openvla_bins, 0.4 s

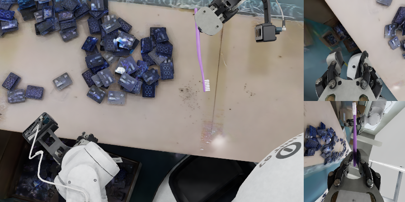R 104 -154 823, -73 68 9, -1 13 -99, 10. L -184 112 947, -28 -9 96, 69 -71 13, 56. Camera 1009, 0 -18 -98

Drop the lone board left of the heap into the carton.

128 128 128 128 128 128 0 108 61 137 127 133 151 121
